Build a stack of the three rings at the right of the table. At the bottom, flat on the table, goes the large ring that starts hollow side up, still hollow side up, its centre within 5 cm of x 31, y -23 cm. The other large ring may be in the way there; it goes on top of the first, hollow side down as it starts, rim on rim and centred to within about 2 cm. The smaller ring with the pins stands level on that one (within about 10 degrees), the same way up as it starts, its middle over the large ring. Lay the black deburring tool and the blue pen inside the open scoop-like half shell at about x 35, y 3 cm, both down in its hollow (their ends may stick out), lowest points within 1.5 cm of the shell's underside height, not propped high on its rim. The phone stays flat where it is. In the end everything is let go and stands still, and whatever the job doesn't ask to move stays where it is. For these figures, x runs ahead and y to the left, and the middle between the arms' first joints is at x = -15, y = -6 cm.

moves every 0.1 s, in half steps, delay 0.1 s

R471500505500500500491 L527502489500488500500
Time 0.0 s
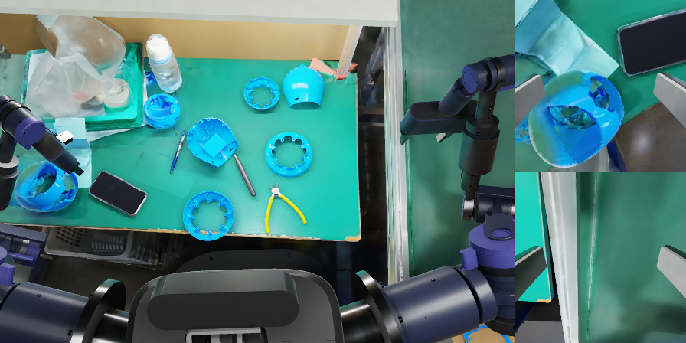C571 R600773368500600502600500505090e622764321 L364787359502600501575499434090e336765299

R446500512500502500491 L551500477501478502500
R414498520500500500481 L580504465500468500492
R392498524500500500482e433492538 L598504456498460501492
R383508523500500500483e432494531 L610506452498458501491
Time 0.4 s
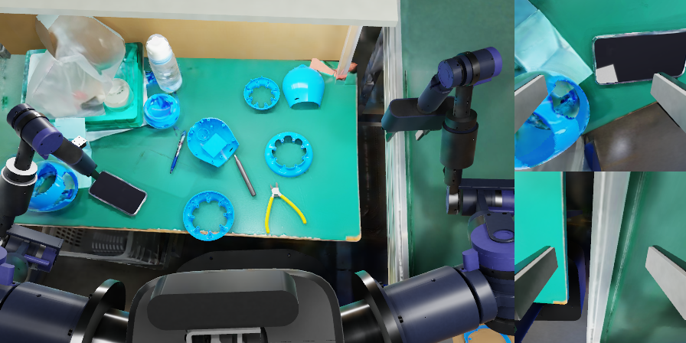C571 R583773371500600501600500504067e612764325 L380788351501600500589499455083e349771298

R386518524500498500487 L610506452501456502493
R388538523 L611504450500456500492
R393550523 L612504452500456500493
R397554521 L612504452500456500492
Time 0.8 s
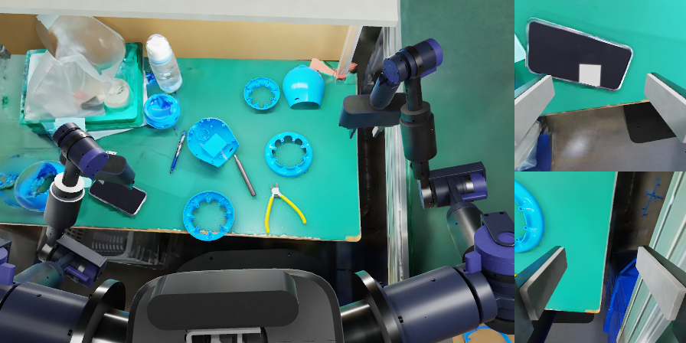C571 R561779375500600500600500505056e598763329 L401790342501600500599500485073e373777294

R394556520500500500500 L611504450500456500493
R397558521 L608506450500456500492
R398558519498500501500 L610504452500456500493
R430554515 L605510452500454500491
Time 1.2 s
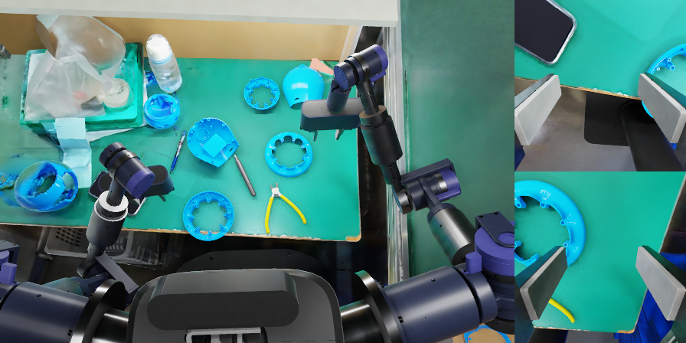C571 R538792378500600499600500505056e584765326 L425792331500600499598500520062e396779284

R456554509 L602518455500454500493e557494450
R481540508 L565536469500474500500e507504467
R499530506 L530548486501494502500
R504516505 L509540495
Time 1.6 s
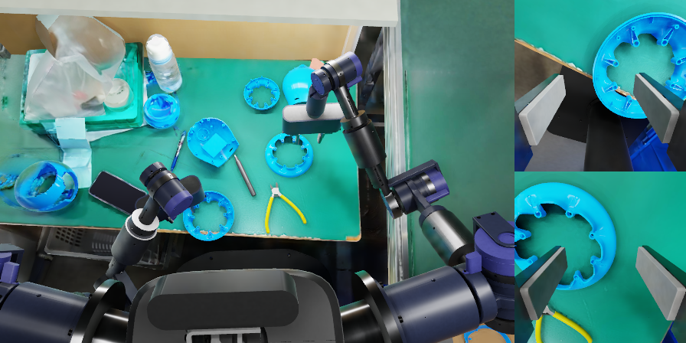C571 R529802380500600499600500505056e579766324 L443799323501600499589500545056e405779274

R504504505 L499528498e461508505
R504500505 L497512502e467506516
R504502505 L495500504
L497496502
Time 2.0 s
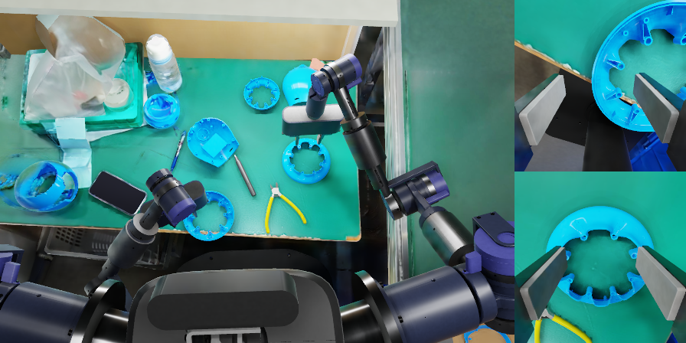C571 R529802380500600499600500505056e579766323 L443804323500600498589501545056e400780273

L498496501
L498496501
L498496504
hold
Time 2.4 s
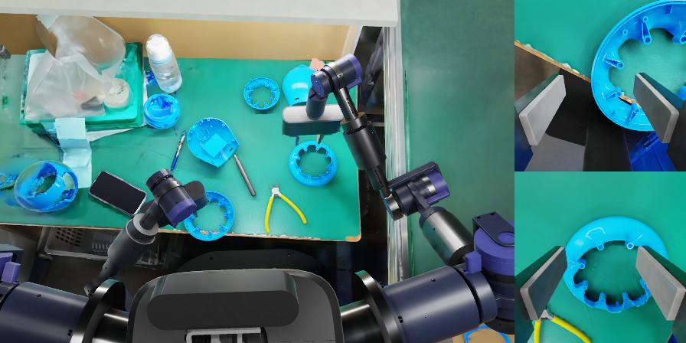C571 R529802380500600499600500505056e580767323 L443804322500600498589501545056e400780273

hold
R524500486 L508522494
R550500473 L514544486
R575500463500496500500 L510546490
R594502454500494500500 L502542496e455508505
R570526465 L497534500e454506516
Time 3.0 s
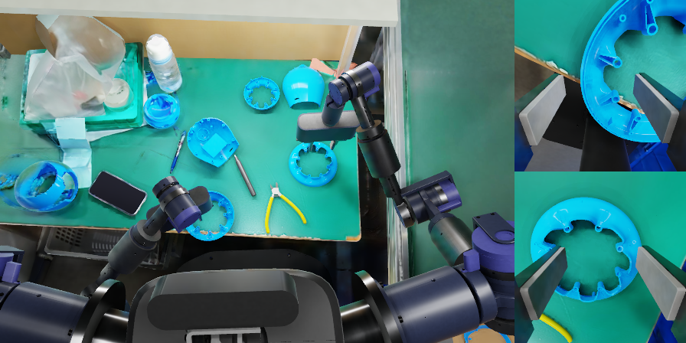C571 R542802374499600500600501507055e588770318 L446811321500600499589500545056e397781270

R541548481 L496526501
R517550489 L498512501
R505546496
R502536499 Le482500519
